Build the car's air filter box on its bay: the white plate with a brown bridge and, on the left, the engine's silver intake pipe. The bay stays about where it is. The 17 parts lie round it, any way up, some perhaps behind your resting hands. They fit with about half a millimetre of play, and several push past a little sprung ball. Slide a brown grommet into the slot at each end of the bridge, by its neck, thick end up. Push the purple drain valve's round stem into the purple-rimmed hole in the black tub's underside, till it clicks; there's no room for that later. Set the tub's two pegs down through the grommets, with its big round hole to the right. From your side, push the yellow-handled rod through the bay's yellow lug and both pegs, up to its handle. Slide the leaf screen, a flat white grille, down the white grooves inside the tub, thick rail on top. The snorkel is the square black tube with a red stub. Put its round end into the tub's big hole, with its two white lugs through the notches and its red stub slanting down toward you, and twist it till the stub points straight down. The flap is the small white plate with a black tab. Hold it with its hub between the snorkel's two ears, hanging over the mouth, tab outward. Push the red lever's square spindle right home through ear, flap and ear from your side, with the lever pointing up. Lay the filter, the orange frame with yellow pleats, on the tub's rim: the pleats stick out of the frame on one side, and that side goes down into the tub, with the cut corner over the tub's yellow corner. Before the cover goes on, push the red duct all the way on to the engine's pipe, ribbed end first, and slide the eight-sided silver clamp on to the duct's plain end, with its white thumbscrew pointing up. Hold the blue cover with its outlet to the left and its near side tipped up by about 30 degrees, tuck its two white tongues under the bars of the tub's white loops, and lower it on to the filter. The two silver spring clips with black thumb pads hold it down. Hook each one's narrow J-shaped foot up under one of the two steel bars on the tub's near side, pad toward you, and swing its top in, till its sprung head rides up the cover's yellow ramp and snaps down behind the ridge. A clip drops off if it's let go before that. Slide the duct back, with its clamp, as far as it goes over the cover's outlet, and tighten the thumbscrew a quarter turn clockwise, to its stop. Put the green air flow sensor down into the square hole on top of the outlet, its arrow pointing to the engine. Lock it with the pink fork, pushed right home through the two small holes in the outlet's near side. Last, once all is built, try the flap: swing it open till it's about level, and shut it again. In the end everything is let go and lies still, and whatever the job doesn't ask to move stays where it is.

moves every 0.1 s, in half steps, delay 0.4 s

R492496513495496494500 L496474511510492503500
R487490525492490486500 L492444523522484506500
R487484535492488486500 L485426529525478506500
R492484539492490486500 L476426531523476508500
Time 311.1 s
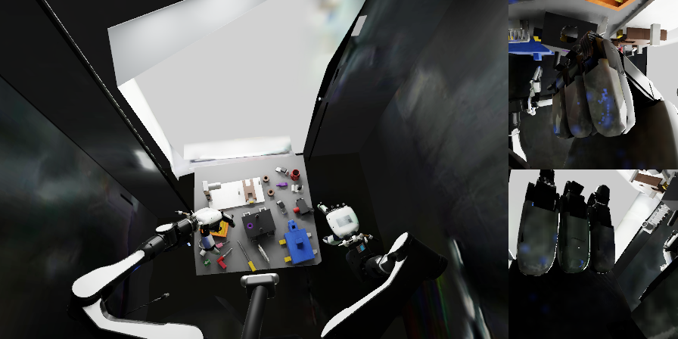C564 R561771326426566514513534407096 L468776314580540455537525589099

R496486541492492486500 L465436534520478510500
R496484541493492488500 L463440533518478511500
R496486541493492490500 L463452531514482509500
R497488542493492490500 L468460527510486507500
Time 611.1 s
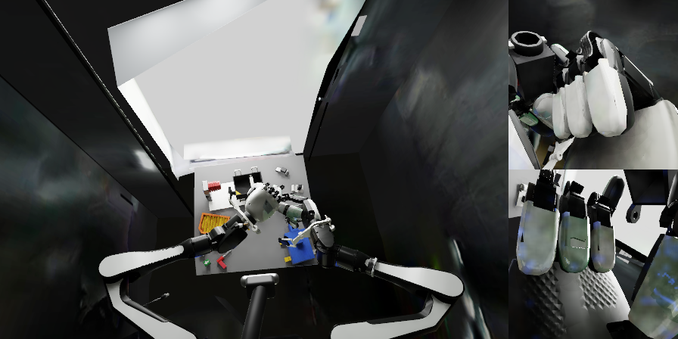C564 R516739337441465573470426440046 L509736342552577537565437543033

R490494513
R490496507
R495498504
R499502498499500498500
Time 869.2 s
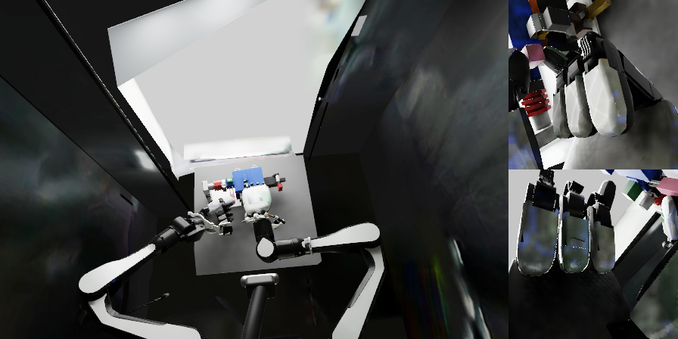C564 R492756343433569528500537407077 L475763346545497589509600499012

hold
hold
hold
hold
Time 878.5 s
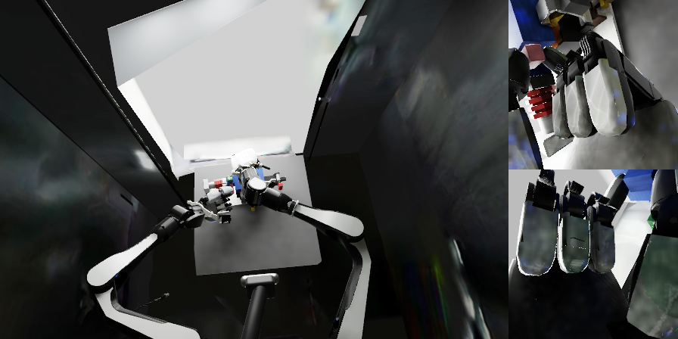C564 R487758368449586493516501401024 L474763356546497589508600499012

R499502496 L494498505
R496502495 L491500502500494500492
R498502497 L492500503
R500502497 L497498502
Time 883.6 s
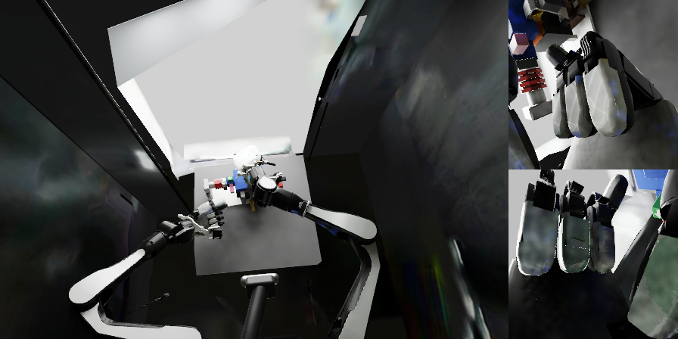C564 R492750367457590492534508406036 L466759339546496589510600499040

R514498495511480492500 L477480480500496500506
R516498495514476489500 L489494496500498500505
R518500491517474490500
R521500492519474488500
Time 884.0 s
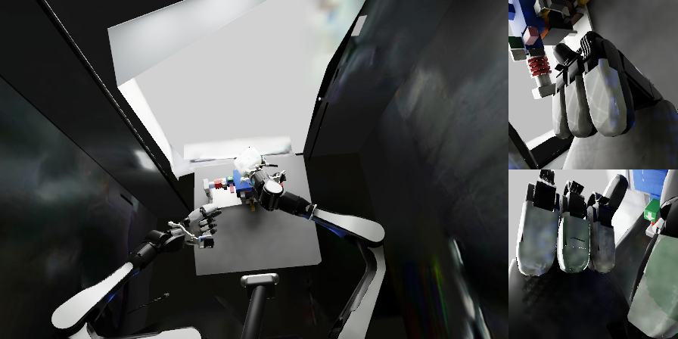C564 R494749367462592494544512411036 L461752332547496588509600499051

R524500489519474486500
R524502489518474487500
R523504488518474487491
R526504488518476487491
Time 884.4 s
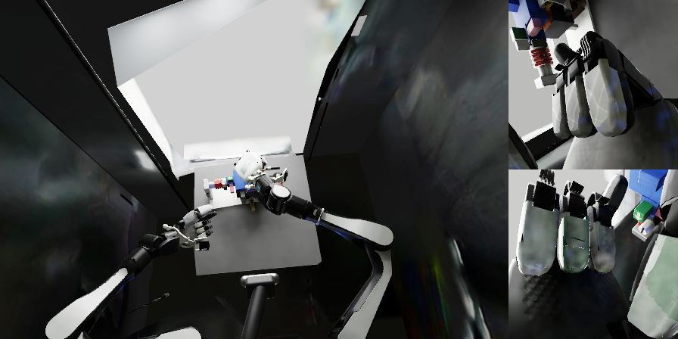C564 R496748366470595498560518422036 L458750331545496589509600500052

R526506488518476487495
R526506488518476487500
R526508485519476486500
R528508484519476486500
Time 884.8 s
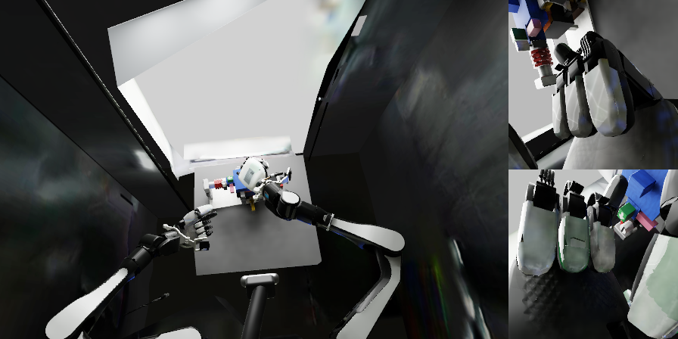C564 R500749364479598507575520437035 L459750331545496589509600500052

R528510484519476486500
R528510484519476486500
R529510485520476483500
R529512485518476484500
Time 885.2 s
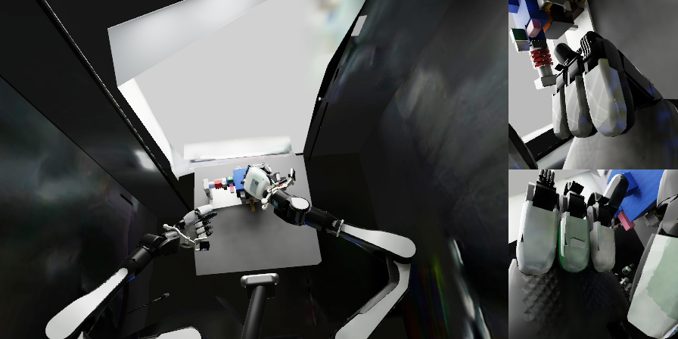C564 R505750361488597519588519456033 L459750331545496589509600500052

R528514484518478484500
R529514485520478483500
R528514484518476484500
R527516482515476486500
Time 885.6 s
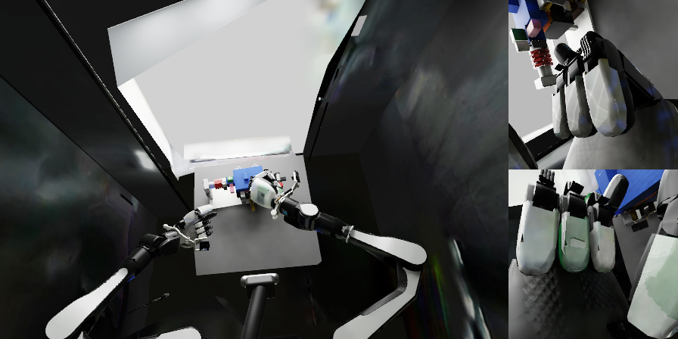C564 R509752358494595531596514474033 L459750331545496589509600500052

R529516488518476484500
R531516491518478484500
R528518491518478484500
R528518491516476485500
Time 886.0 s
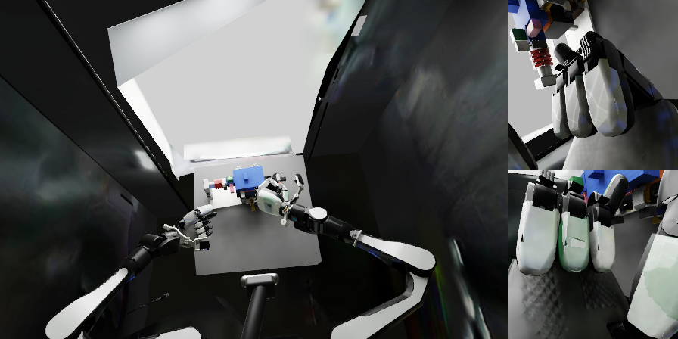C564 R513754356498591542599506490033 L459750331545496589509600500052

R526520491516474485500
R524518492518474487500
R520520493516474488500
R514522492516474488500
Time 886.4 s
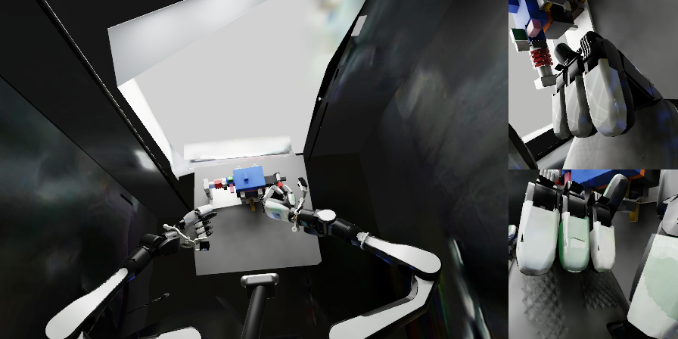C564 R518757353500584555599494509033 L459750331545496589509600500052

R514522495516472488500
R515522496516472491500
R513520498517472492500
R513522500517472492500
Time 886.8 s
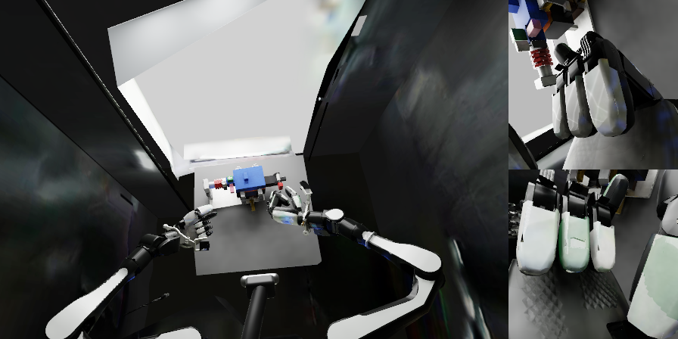C564 R521760352496577564596485524033 L459750331545496589509600500052

R507522502516472495500
R506520505515474496500
R502516503509482498500
R501516504510482500500
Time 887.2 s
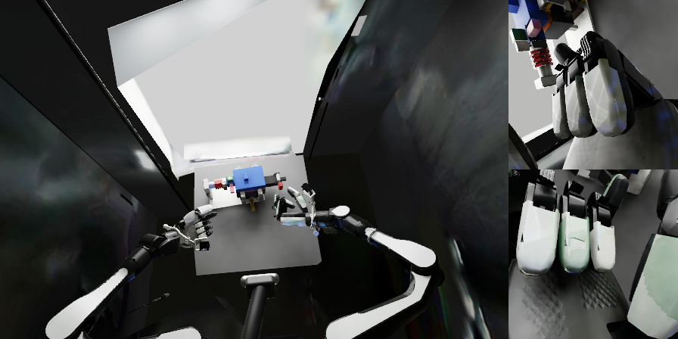C564 R524763351486567573587473541033 L459750331545496589509600500052

R498516507514478499500
R499516506510482500500
R498508504503492500500
R497502500
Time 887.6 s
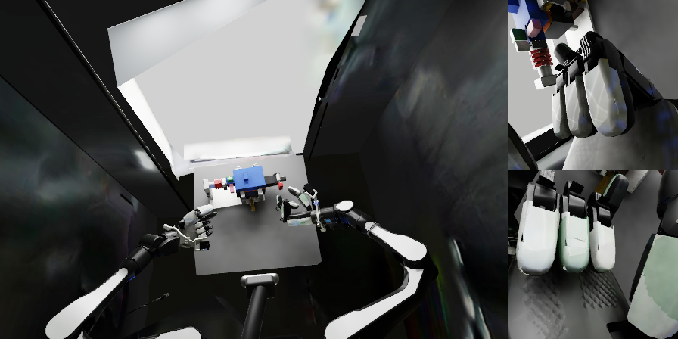C564 R525765352476559577580467550033 L459750331545496589509600500052

hold
hold
hold
hold
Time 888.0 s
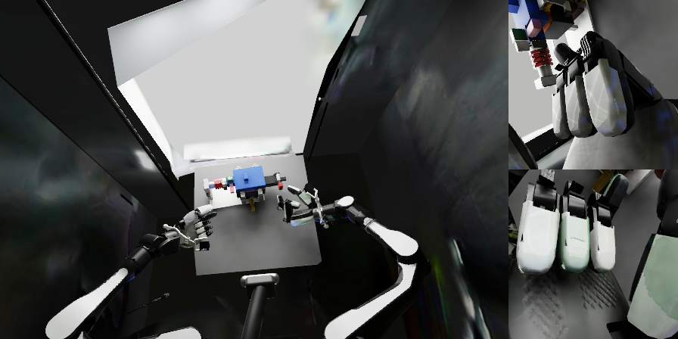C564 R525767354470555578576465554033 L459750331545496589509600500052

R493508510
R488514524
R485520529
R483520528
R484512515502500489500
R485500504505500476500
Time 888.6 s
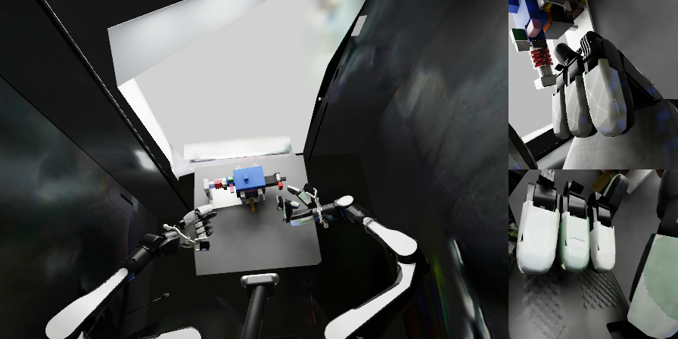C564 R524768355470556577576465555033 L459750331545496589509600500052

R485490496508498474500
R489486498508500474500
R487490500508500474500
R483492498509498476500
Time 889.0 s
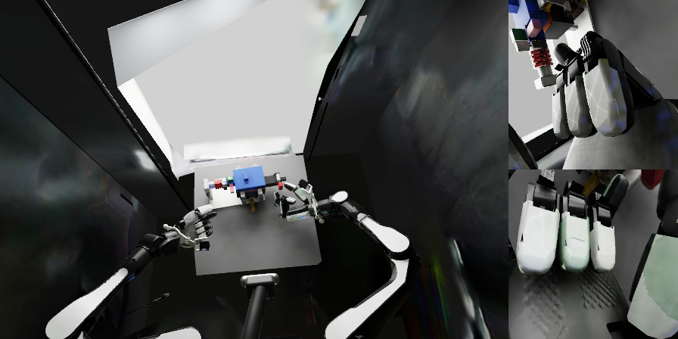C564 R521772359475558577573459555033 L459750331545496589509600500052

R476496495508496477500
R474500492508496477500
R473504491506496475500
R473508491506494475500
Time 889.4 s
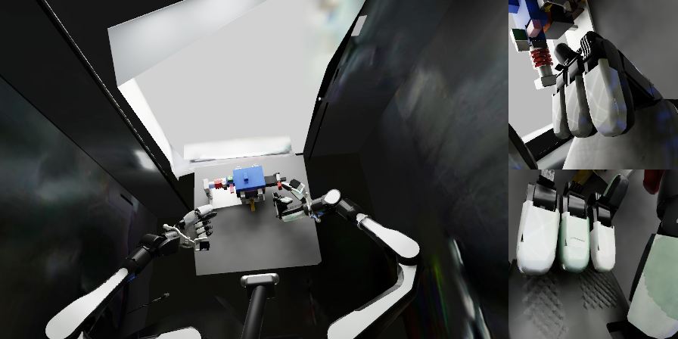C564 R520771359486560579565446553033 L459750331545496589509600500052

R474508492506494475500
R476510491505494476500
R478508491504494485500
R481510492504494485500
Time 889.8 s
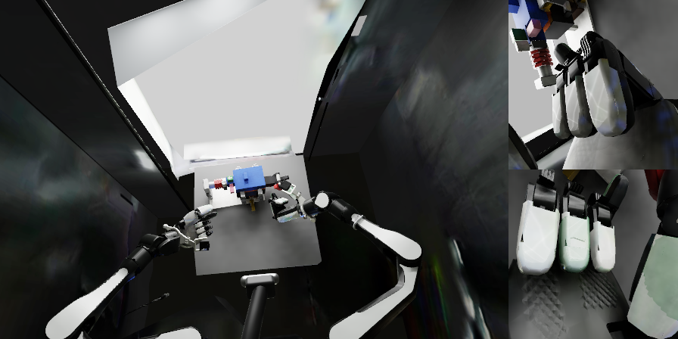C564 R518772358497559581555433550033 L459750331545496589509600500052

R487514492504496482500
R487512492502496483500
R491506494500496493500
R496504495
